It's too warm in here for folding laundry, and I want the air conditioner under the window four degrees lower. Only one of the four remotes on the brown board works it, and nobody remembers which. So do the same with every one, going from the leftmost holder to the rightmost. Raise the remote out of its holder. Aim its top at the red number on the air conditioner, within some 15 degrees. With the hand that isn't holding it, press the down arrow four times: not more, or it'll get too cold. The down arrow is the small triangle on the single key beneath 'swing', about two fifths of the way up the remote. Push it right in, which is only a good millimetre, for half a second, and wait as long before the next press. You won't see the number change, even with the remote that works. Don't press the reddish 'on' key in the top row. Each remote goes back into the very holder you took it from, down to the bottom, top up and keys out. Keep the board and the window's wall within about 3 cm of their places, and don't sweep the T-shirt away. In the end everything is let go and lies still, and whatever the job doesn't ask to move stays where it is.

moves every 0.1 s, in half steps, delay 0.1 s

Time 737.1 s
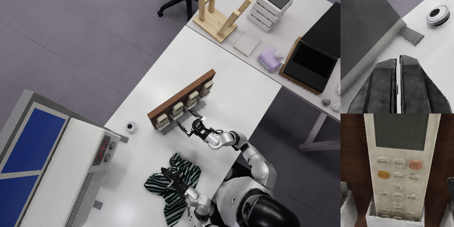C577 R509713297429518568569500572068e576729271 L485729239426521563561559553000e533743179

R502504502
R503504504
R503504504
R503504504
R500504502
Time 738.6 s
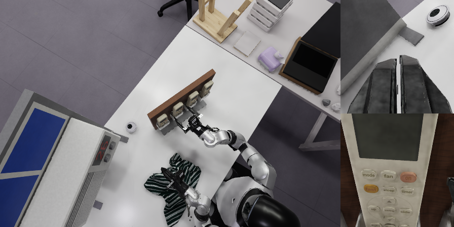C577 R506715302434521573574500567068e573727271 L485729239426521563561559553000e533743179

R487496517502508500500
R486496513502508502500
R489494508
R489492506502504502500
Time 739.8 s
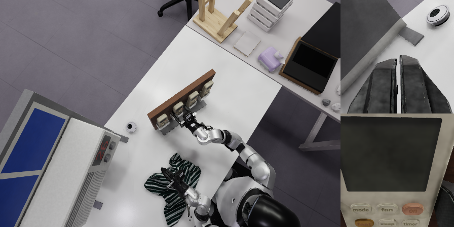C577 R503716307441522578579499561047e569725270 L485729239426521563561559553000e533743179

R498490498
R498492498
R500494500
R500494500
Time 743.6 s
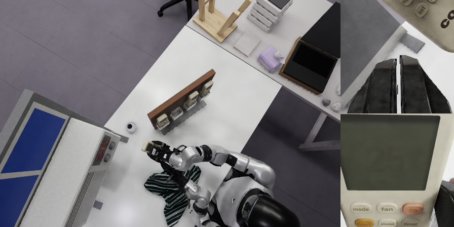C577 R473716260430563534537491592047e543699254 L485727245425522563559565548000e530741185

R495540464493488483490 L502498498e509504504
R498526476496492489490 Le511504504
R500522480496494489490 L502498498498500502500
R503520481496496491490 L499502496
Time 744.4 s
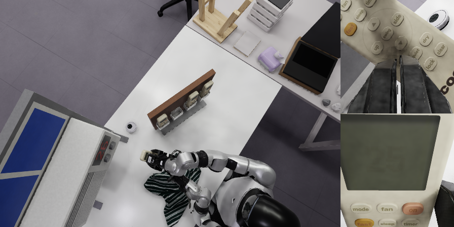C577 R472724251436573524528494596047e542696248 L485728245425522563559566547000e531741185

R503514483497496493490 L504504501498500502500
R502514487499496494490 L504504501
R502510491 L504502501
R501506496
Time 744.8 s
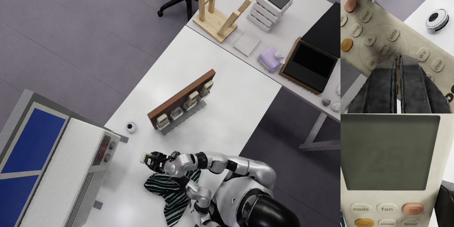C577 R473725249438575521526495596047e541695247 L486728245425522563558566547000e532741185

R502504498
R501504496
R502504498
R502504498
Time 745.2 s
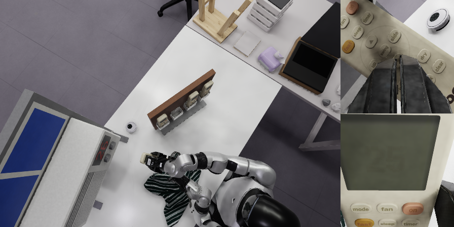C577 R473725249438575521526495596047e541695247 L486728245425521562558567547000e532742185

R502504498
hold
L493494503504500501500
L485488507509502502500
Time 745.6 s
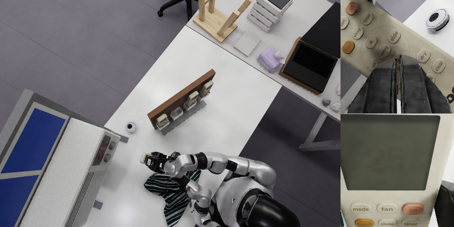C577 R473725249438575522526494596047e541695247 L486728246425521563558567547000e532742185

L485494505506500501500
L491504504
L494510501
L496510501500500498500
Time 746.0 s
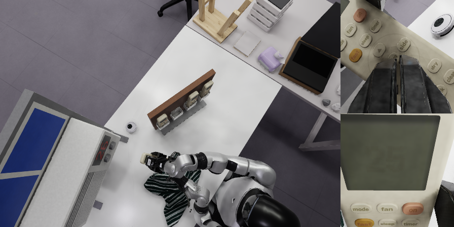C577 R473725249438575521526494596047e541695247 L484727246424519563557567549000e532742185

L496508501497500496500
L496508501
L496512501495498497500
L494516501495498497500
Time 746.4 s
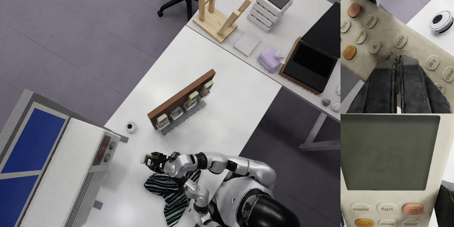C577 R473726249438575521526494596047e541695247 L483729246424520562557567548000e533742185

L494516499495498497500
L496512501
L498508500
L498508498
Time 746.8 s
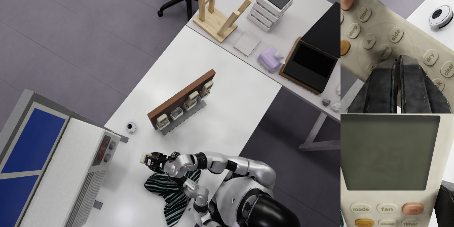C577 R473726249438575522526494596047e541695247 L483730246424521562557568547000e533742185

L498508498
L498508498
L502496500504500497500
L504482501508502499500
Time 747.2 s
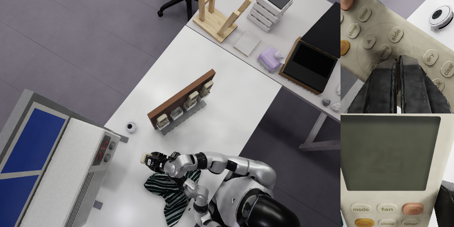C577 R473726249438576522526494596047e541695247 L483730246424521562557568547000e533742185

L504484501506502501500
L502486502
L500494502
L500498502500502500500
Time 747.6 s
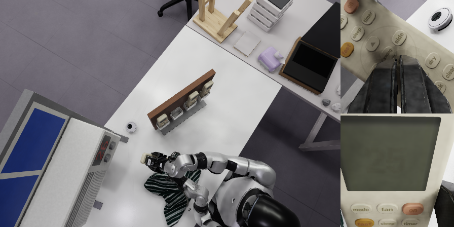C577 R473726249438576521526494596047e541695247 L483730246424521562558566548000e533742185

L498504500498500500500
L496508501496498499500
L496506501
L496506501
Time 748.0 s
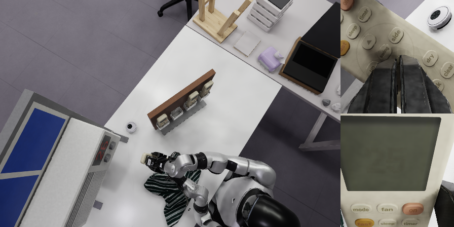C577 R473726249438576522526494596047e541695247 L483730246424521562558567547000e533742185

L498506500
L498506500
L500504500
hold
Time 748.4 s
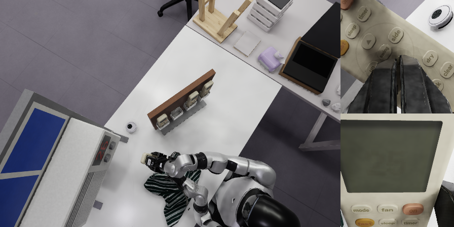C577 R473726249438575522526494596047e541695247 L482731246424521561557567547000e533742185

L504492499502502500500
L506480501506502501500
L506482501506502501500
L504484501505502503500
L503492504
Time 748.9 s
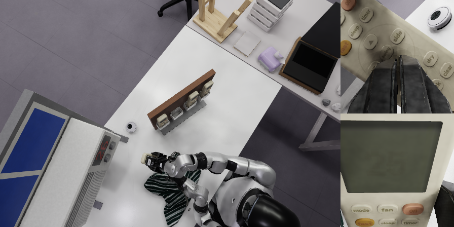C577 R473726249438576521526494596047e541695247 L483730246424521562558566548000e533742185

L500498502500502502500
L498502502498500500500
L496506501
L496506501496498501500
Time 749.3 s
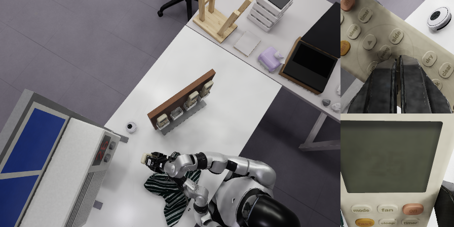C577 R473726249438576521526494596047e541695247 L483730246425522562558566547000e533742185

L496504503
hold
hold
hold
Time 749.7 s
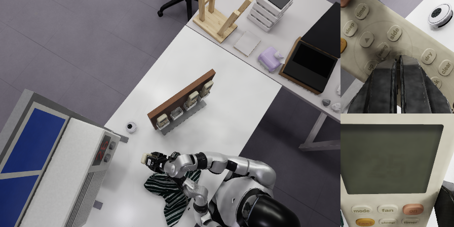C577 R473726249438575522526494596047e541695247 L482731246424522561557567547000e533742185

hold
L504488501504502499500
L506476501509504502500
L506478501509504502500
L504482501507502503500
L500494500
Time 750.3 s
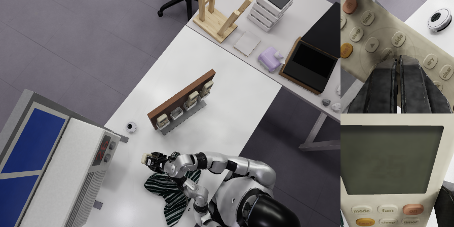C577 R473726249438576521526494596047e541695247 L483730247425521563558566548000e533742185

L498498500500500500500
L498502500498500500500
L496506501496498501500
L496506501
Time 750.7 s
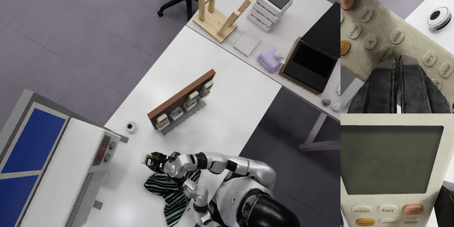C577 R473726249438576521526494596046e541695247 L483731246425522562558566548000e533742185

L498504502498500500500
hold
hold
hold
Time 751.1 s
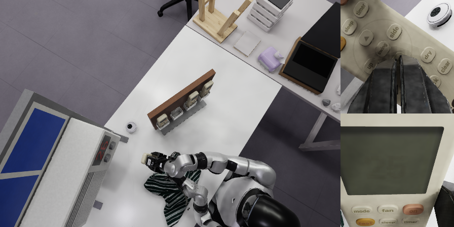C577 R473726249438575521526494596046e541695247 L482731246424522561558567547000e533742185

hold
L506484501505502503500
L511468502511504504500
L511468502511504504500
L507478503507504505500
L502488502
L502490502
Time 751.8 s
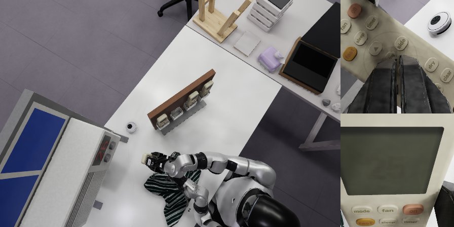C577 R473726249438576521526494596046e541695247 L483729247425520563558565548000e533742185

L500492500
L502492500
L500492500
hold
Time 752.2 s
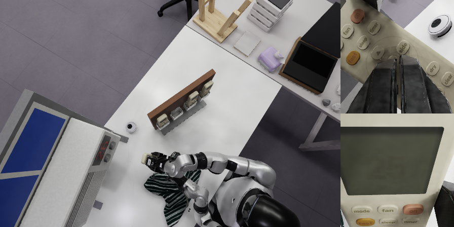C577 R473726249438576521526494596046e541695247 L483728247425519564558565549000e533742185

hold
hold
R505486528503504506490 L500492490
R512472553506508511490 L502484479
R516466564508508513490 L503480473500502502500
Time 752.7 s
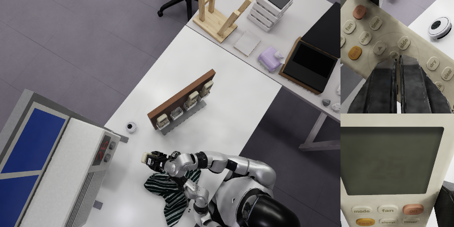C577 R473724252437574523528493596046e542696248 L484727246426518565558565548000e532742185

R523460557509508515490 L501482475
R531456555510510519490 L500486480
R535452555510510521490 L498494480
R525462536507506517490 L497498482
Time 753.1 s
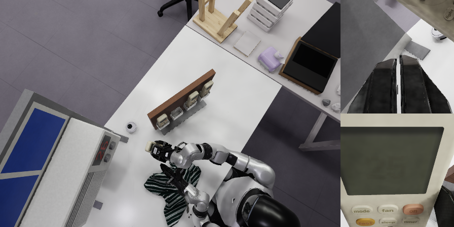C577 R478717264431565533536490593046e545701257 L485724243427517566559566547000e531742182

R527462538507508517490 L495500485
R535464544506510519490 L493502485498496498500
R544456559508514523490e533520545 L493504483
R532466539505508517490e527508536 L493504485
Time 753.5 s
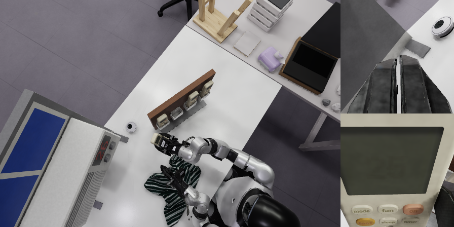C577 R483709273427554541543490590046e548705262 L485724241427519566559566547000e530742181

R531472537507510515490 L493502487
R532476539505510515490 L493506487
R544468559508516521490 L493506485498496500500
R533474545503510518490 L494504489
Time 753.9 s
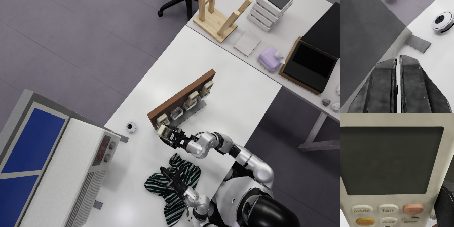C577 R488705279425546547548490587046e553707267 L484725240427519566559565547000e530742180

R535478544503512516490 L494504491
R538482552503518514490 L494508491
R549478566503524516490 L494510491498496498500
R536486550502518512490e533504524 L494506491
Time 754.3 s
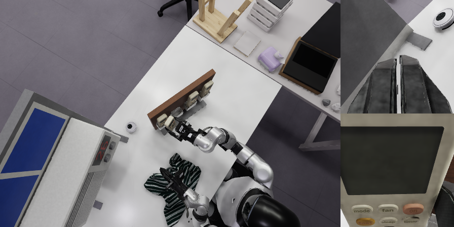C577 R494700287425536555556493582046e557709271 L484726239427519565559566547000e531742179

R535490556500524510490e528504521 L494510491
R534498563500532510490 L494512491
R526504550497526507490 L495510493
R529502545497534505490 L495510493498496500500
